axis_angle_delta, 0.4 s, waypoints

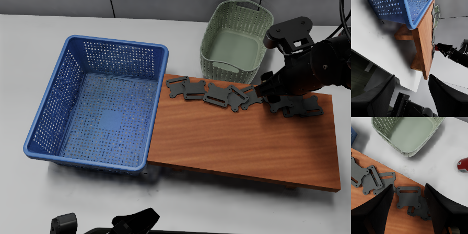R 373 -172 155, 41 14 -90, 38 -92 3, 55. L 96 63 146, 66 -60 -46, 36 -29 89, 58. Camera -2 11 691, 48 2 -88, 5 -100 0

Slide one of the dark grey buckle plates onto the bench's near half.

right position: -0.8 -0.3 -2.8; rotation: 0.57 0.47 -0.67 0.8; gripper: 5.5
left position: 0.1 0.3 -0.1; rotation: 0.18 -0.95 0.25 1.6; gripper: 5.8
